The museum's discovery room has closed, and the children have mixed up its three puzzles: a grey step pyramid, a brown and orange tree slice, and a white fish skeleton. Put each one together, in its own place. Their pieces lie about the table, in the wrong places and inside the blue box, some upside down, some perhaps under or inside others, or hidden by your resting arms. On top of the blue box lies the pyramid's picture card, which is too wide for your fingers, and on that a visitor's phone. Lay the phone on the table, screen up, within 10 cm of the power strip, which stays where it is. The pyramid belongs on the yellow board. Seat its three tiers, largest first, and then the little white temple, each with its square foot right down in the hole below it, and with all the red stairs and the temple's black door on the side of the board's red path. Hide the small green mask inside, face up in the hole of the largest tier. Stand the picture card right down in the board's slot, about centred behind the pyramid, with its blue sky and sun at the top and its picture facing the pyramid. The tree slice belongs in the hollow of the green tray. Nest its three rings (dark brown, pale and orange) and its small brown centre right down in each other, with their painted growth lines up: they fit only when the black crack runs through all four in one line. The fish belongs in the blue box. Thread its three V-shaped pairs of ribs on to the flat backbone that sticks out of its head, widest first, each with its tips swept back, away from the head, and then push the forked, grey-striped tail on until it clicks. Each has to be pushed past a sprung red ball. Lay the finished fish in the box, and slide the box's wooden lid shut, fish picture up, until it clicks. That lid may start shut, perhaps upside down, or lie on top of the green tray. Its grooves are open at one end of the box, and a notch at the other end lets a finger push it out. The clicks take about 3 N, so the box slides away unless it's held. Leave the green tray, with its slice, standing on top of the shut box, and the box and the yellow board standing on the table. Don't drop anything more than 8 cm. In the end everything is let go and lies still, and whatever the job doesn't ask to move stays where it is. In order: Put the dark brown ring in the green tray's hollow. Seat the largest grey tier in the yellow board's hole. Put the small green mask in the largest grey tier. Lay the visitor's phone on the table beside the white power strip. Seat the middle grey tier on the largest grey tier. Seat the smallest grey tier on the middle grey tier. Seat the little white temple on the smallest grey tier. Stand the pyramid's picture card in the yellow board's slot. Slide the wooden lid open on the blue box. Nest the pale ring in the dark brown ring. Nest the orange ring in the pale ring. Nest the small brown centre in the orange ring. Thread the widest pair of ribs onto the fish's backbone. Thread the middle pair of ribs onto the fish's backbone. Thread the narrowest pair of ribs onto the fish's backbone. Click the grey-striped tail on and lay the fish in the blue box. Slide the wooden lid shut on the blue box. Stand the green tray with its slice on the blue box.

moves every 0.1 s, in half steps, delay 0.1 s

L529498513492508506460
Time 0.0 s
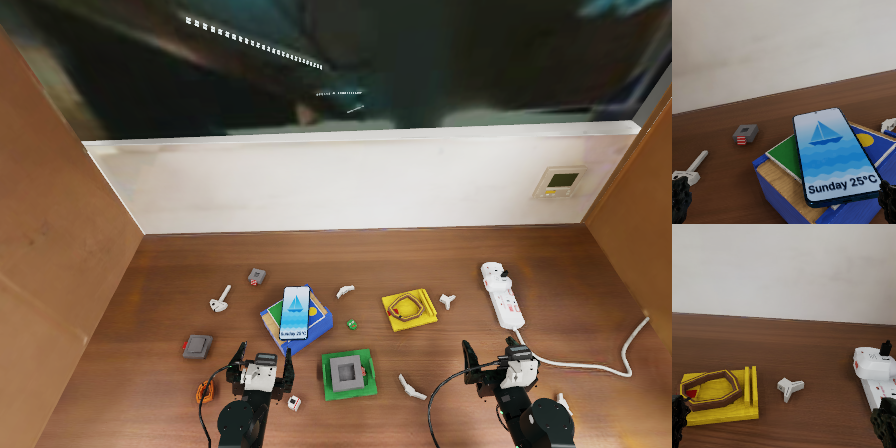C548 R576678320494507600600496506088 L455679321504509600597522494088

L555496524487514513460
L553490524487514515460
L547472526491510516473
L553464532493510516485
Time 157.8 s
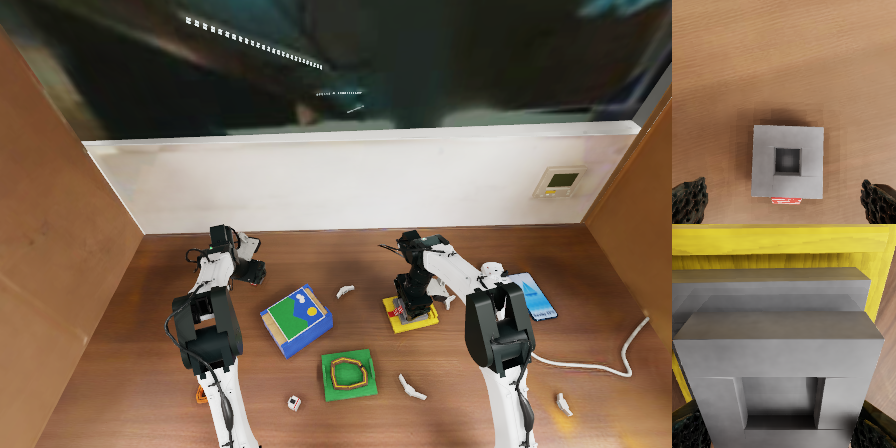C548 R543715360486599493521496402060 L428712395513587548596501472071

R500480502
R498482504
R498486504
R500492502
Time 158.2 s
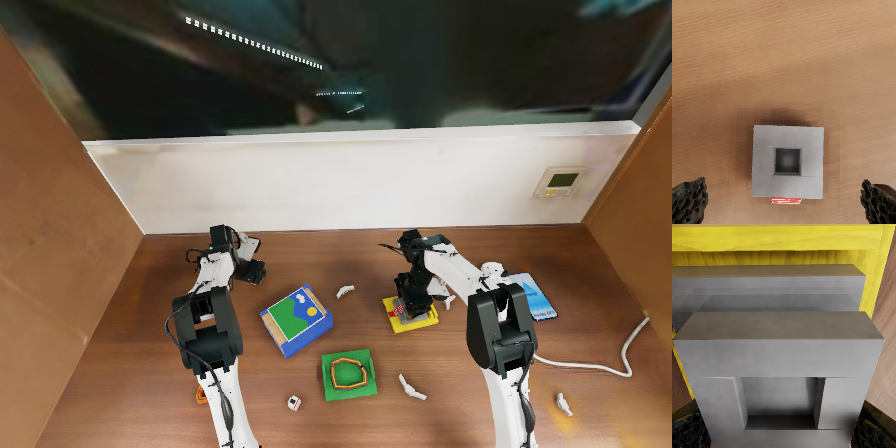C548 R543714360486599494521497402060 L428712395513587548596501472071

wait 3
R498500506
R496500510504500500490
R495504516506500502490
R497508518506500502490
R500510506
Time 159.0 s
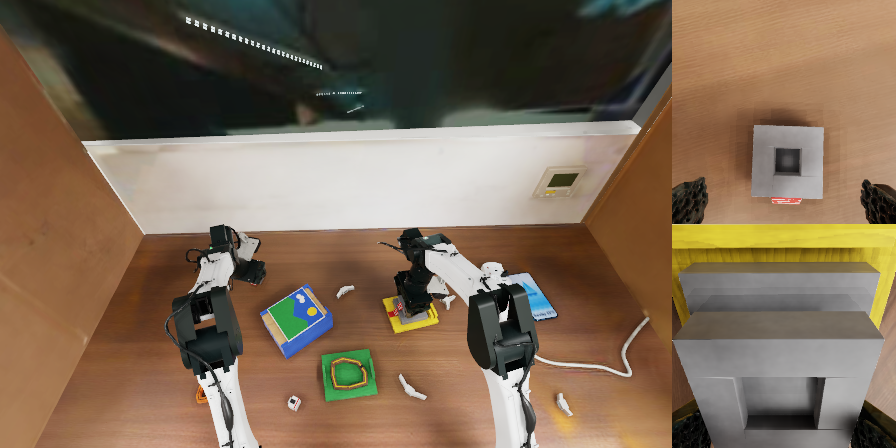C548 R542713362485599498521501402060 L428712395513587548596501472071

R500512498496500498490
R502512494
R502512496
R502510498
R502510498
R502510498
R502510498
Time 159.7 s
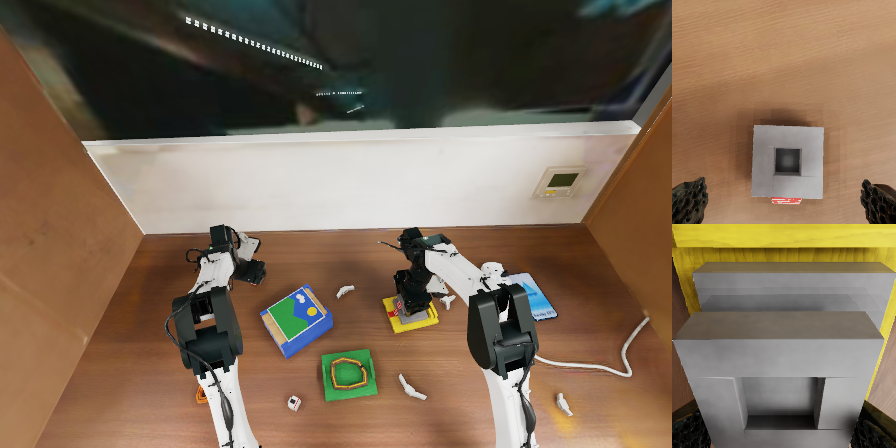C548 R542713363485599499521502402060 L428712395513587548596501472071

R500510500
R500510502
R500510502
R500510504
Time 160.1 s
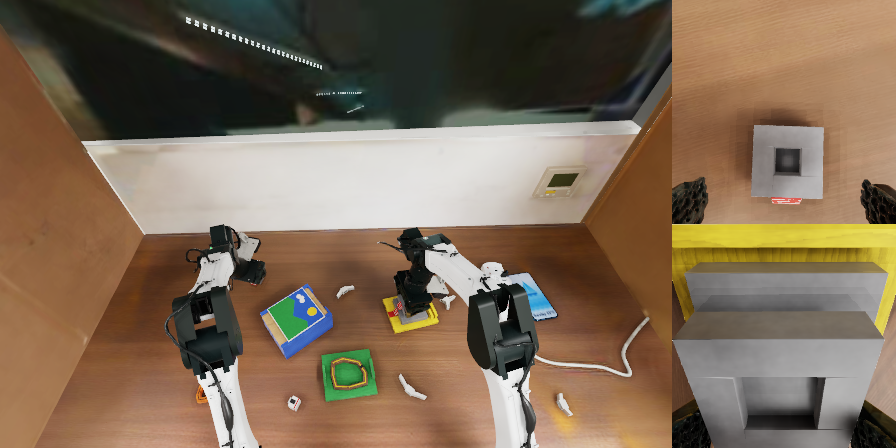C548 R542713362485599498521501402060 L428712395513587548596501472071

R500512502
R500510500
R502506500
hold
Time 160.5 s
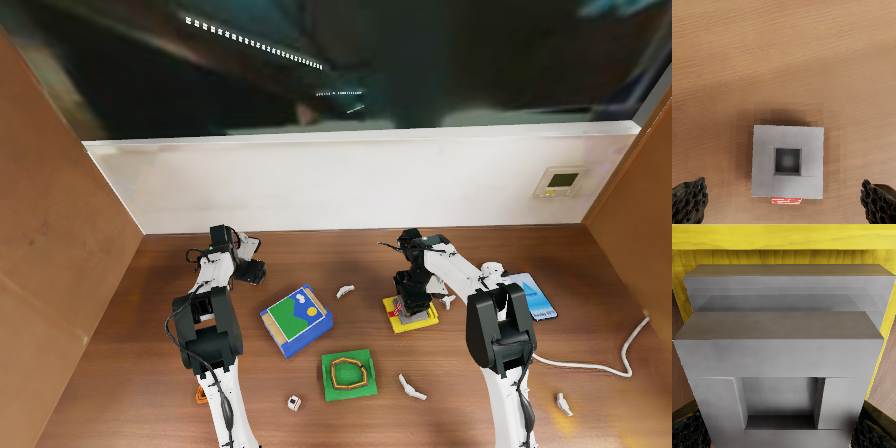C548 R542714363485599497521500402060 L428712395513587548596501472071

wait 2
R502502498
R502502496
R502502496
R502502494
R504502494
R504502494
R502502492
R502502492
R502502492
R502498496
R500496500
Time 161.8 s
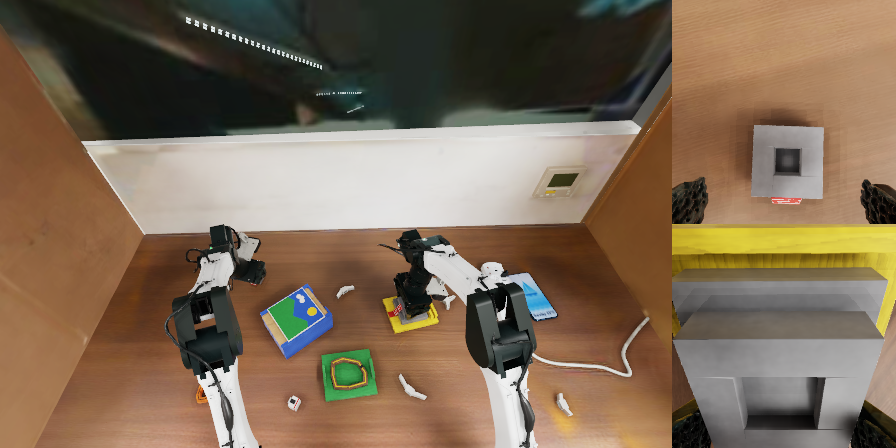C548 R542715361486599496521499402060 L428712395513587548596501472071

R500494502
R500494502
R500494502
R500494502
R500494502
R500494502
R500494502
R500494502
R500494500
R500494500
R500496500
R498496502
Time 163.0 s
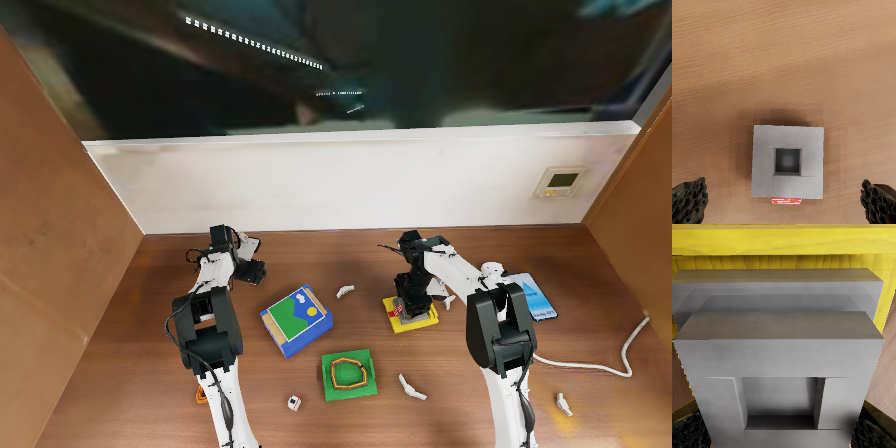C548 R542715361486599496521499402060 L428712395513587548596501472071

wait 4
R498496504
R498496504
R498496504
R498496504
R498496504
R498496506
R498496506
R498498504
hold
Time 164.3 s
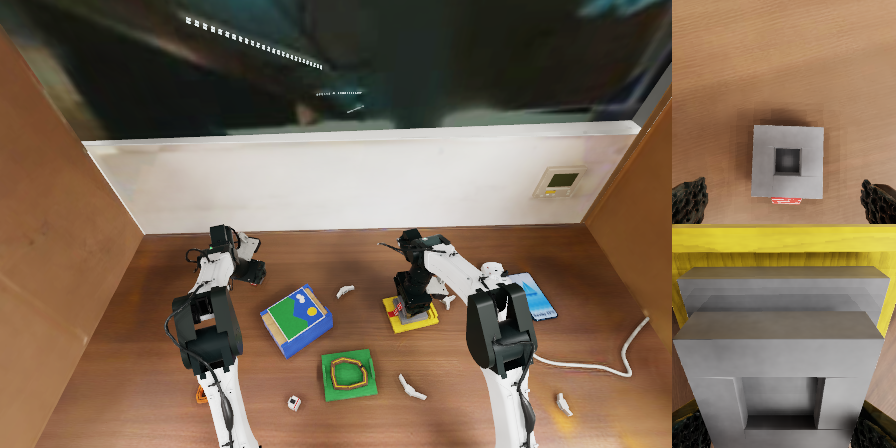C548 R542714362485599497521500402060 L428712395513587548596501472071

R500504498
R500504498
R500504498
R502504498
R500504498
R500504498
hold
R502504498
R500504498
R500504498
R500504498
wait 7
R500504496
R502504494
R502506494496500498490
R502510492
R502512496
R502516496496500498490
R502516494
R502516494
R502516496
R502516496
R502516494
R502516496
R502516494
R502514494
R502510496
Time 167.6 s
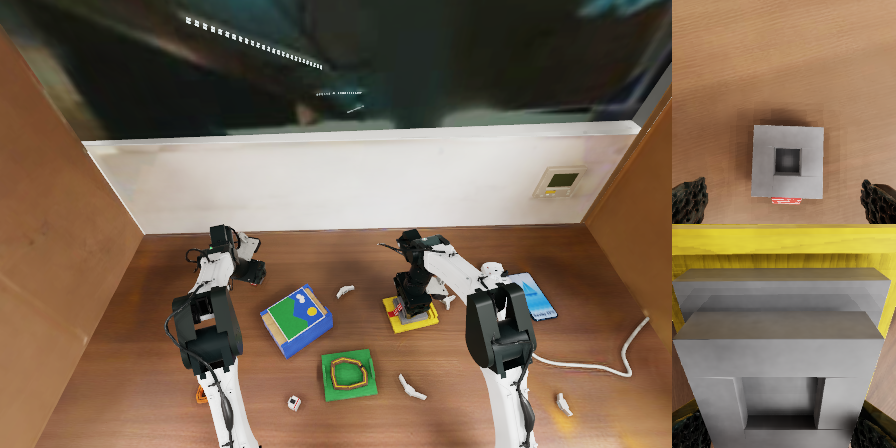C548 R542715362486599496521500402060 L428712395513587548596501472071

R502506496
R502504496
R502504498
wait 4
R502502498498500500515
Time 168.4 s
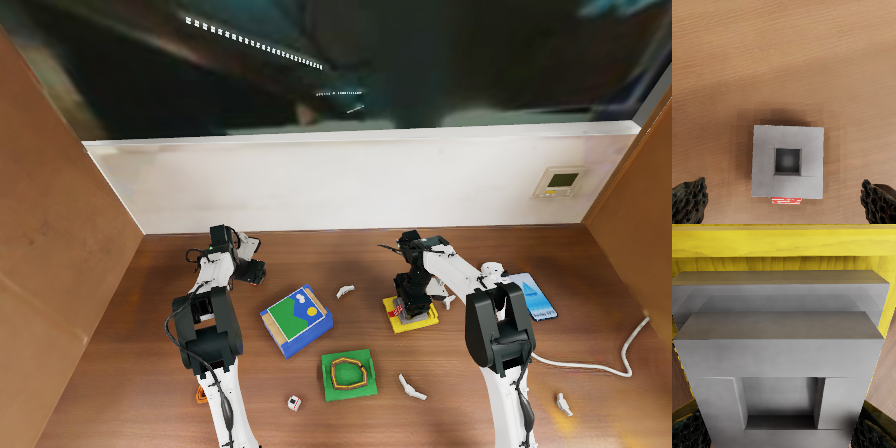C548 R542716362486599496521499402060 L428712395513587548596501472071

R502502498498500500515
R500502500500500500510
hold
hold
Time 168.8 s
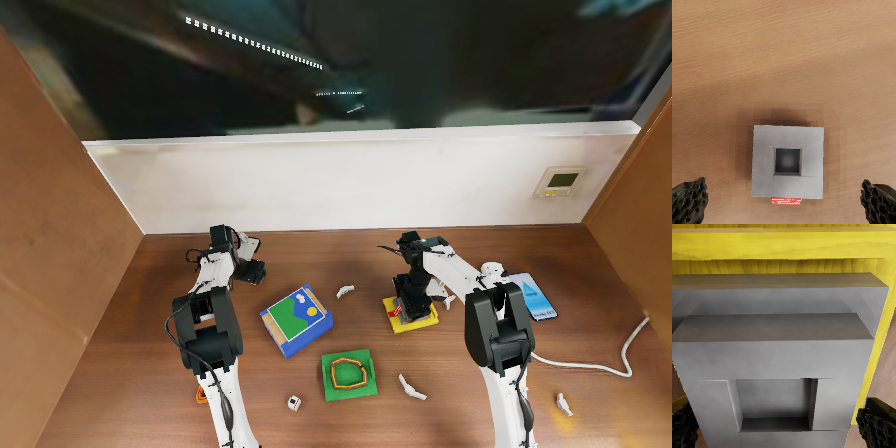C548 R542716361486599495521498402074 L428712395513587548596501472071

R500496502
R500496502
R500496502
R498496502
R498496502
R498496502
R498496502
R500496502
R500496502
R498496502
R498496502
R498496502
R498496502
R498496502
R500496502
R500496502
R498496502
R498496502
R498496502
R500496502
R500496502
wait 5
R500498502
R502500502
R501474514504500500500
R497448526508500502500
R495444530510500502500
R497462522506500500500
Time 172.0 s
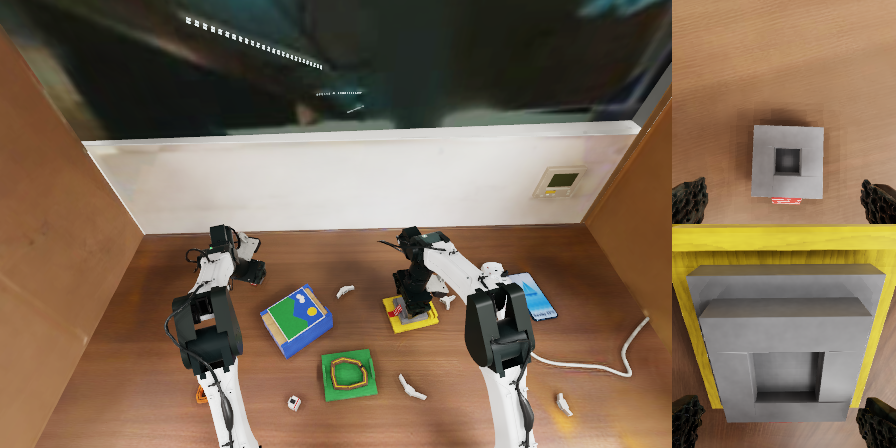C548 R542711363486599497521500402074 L428712395513587548596501472071

R502486502496500498500
R506498494494500496500
R506510492492500496500
R506516496494500498500
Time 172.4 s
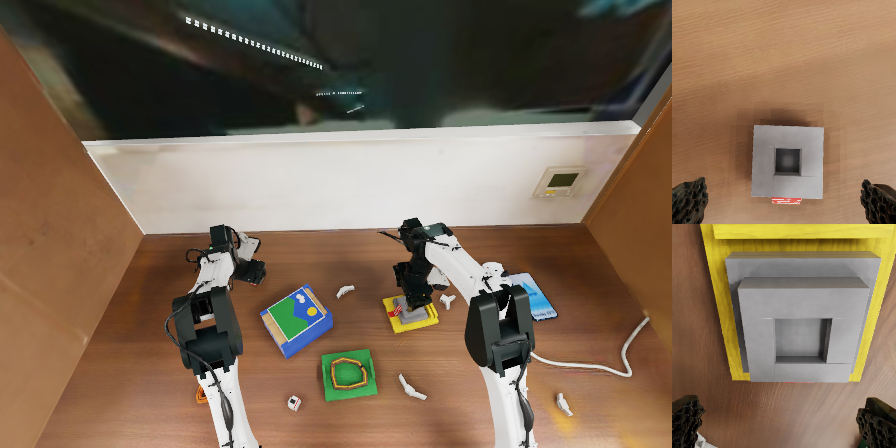C548 R542706364485599498521501402074 L428712395513587548596501472071

R504516500
R504516502
R504516500
R504516500
R504516502
R504514502
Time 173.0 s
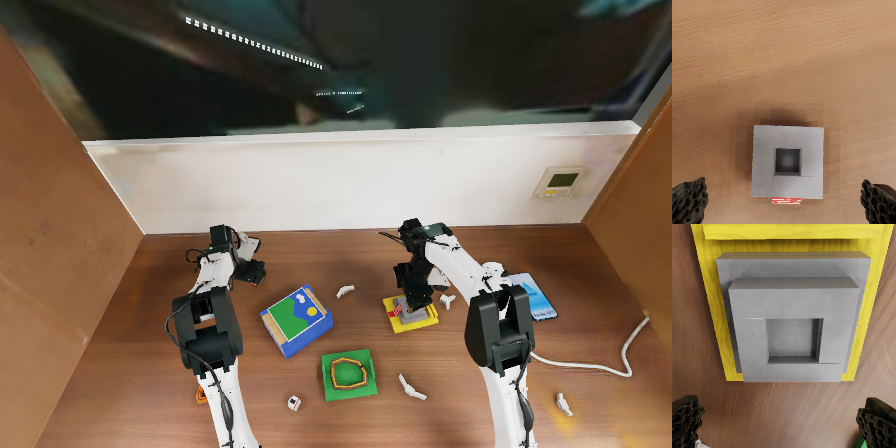C548 R542706363486599496521499402074 L428712395513587548596501472071

R504510502
R502504502
hold
hold
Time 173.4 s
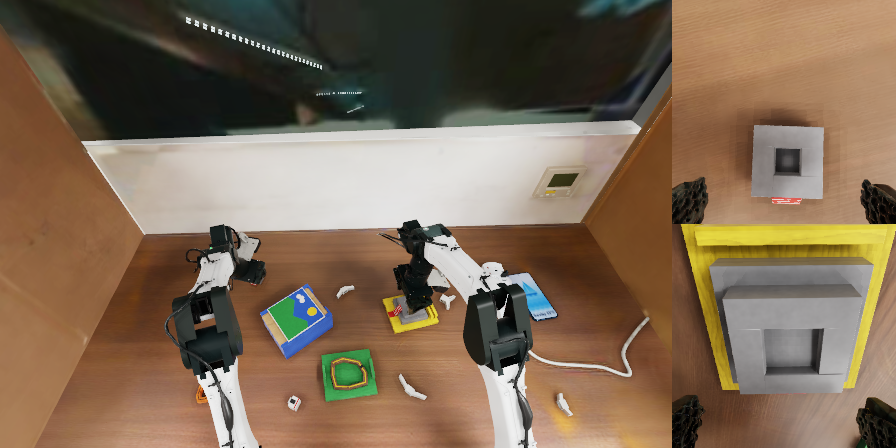C548 R542708363486599495521498402074 L428712395513587548596501472071

hold
L502514502
L502526504
L502532504
L506544498
L508552494492500498500
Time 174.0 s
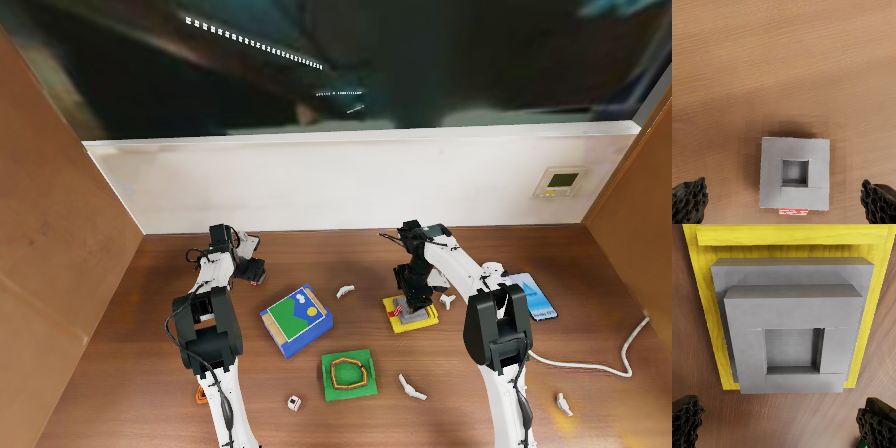C548 R542708363486599495521498402074 L427711397512585551596503472071

L508558492490500498500
L510564492490500496500
L510562492490500496500
L510558490490500496500
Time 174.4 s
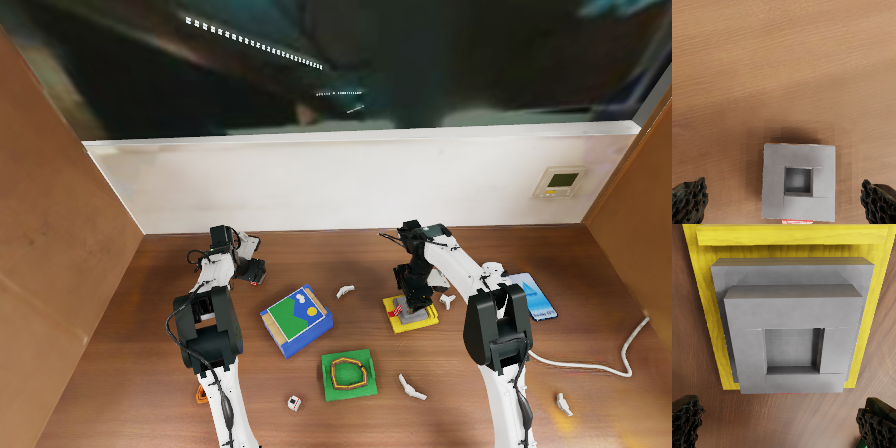C548 R542708363486599495521498402074 L427713398512585551596503472071

L512556489490500498500
L512552491490500498500
L512552489490500498500
L512548489490502498500
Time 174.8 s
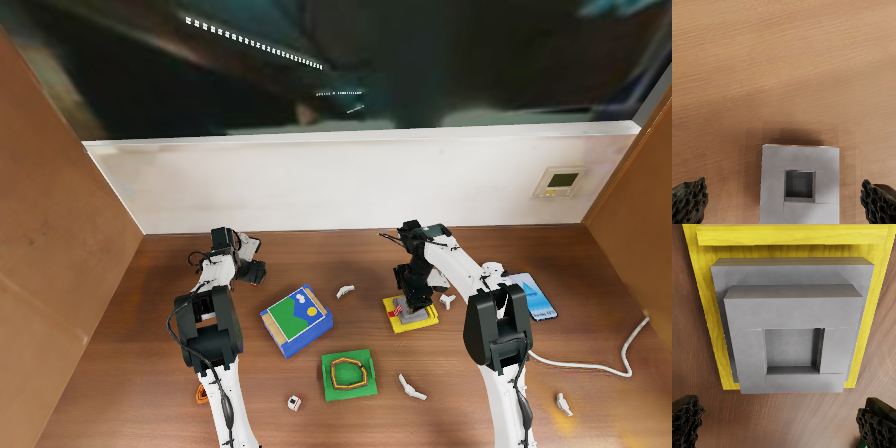C548 R542708363486599495521498402074 L427715398512585551596503472071

L512544489490500498500
L512544489490500498500
L512544489492500498500
L510538492492500498500
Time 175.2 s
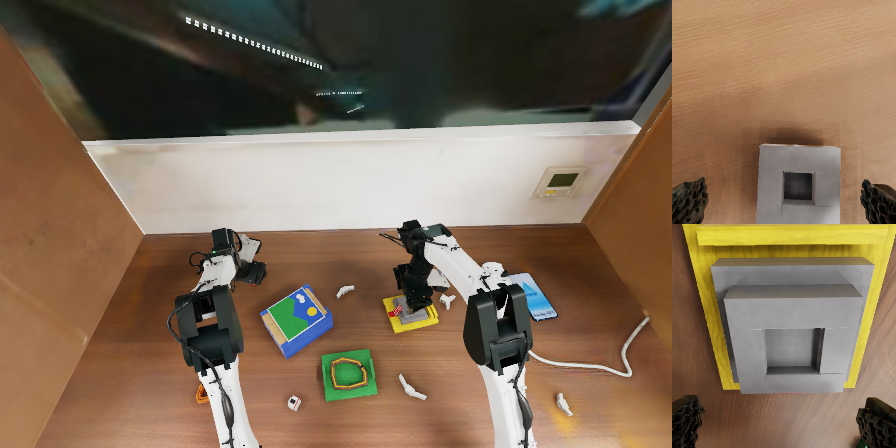C548 R542708363486599495521498402074 L427717398513586550596502472071

L506522494
L502508498
hold
hold
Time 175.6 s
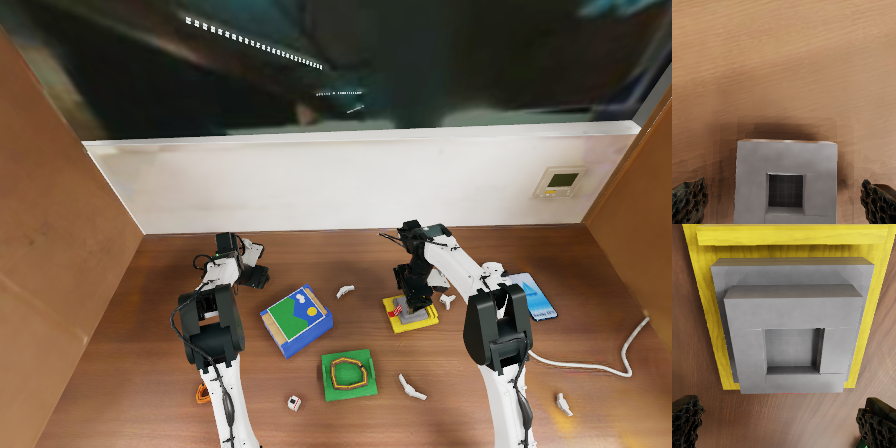C548 R542708363486599495521498402074 L429721397513587548596501471071

hold
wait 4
L500498500500500500460
L500496500500500500460
L500496500500500500480
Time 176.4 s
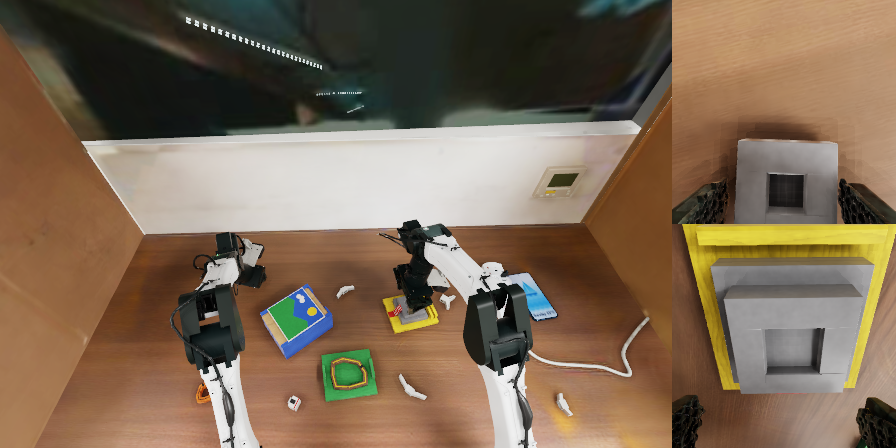C548 R542708363486599495521498402074 L429721397513587547596501472046

L500496500500500500489
L500496500500500500489
L500496500500500500489
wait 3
L500496502
L498496502
L498496502
L498496504
L498496504
L498496504
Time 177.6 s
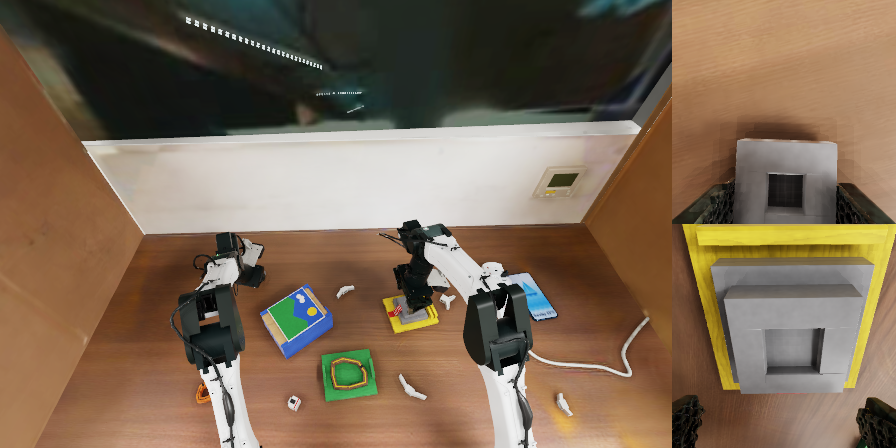C548 R542708363486599495521498402074 L429721397513587547596501472041

L498496502
hold
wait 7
R523492481506504498500 L498472508506500502490
R544484464512510495500 L497446516512500503490
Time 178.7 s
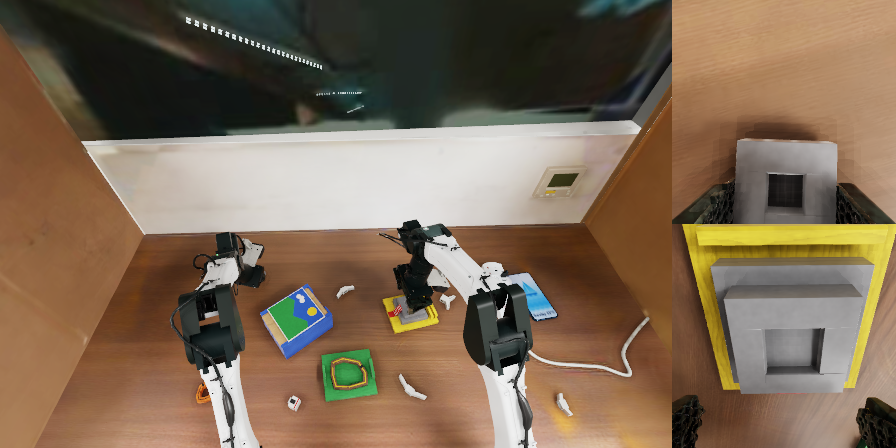C548 R542708363486599495521498402074 L429721396513587547596501472041

R566470445516514493500 L493420522516500503490
R552454462518510495500 L493418522518500503490
R552460462518512495500 L497416520518502503490
R556480453516512493500 L499422514514504503490
